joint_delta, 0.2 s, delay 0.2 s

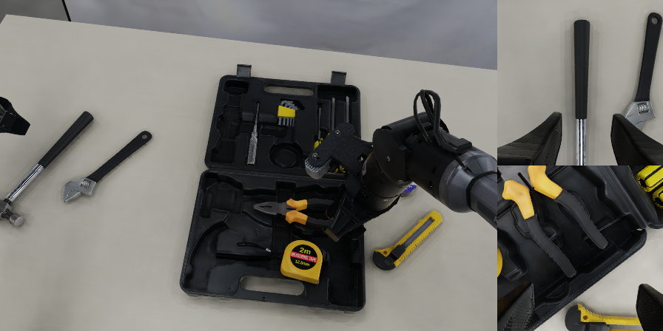R joints 22 107 -70 -1 48 -26, 331 -108 94, 17 5 -98, 81 -57 11, 73. L joints 31 113 -84 -26 64 64, 380 443 120, 28 -29 -91, -36 -92 18, 37. Camera -7 -2 715, 52 9 -85, 17 -99 0

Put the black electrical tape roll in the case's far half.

R405543435519509604501 L500500500500500500501
